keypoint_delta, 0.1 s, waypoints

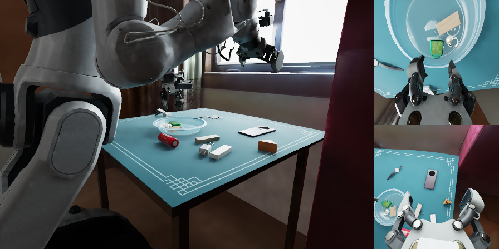R 247 -7 725, 55 58 60, 73 2 -69, 121. L -65 174 947, 9 98 -19, -89 -1 -46, 55. Camera 259, 0 25 97, 100 0 0

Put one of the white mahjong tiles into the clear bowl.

L491495526504500502496500498
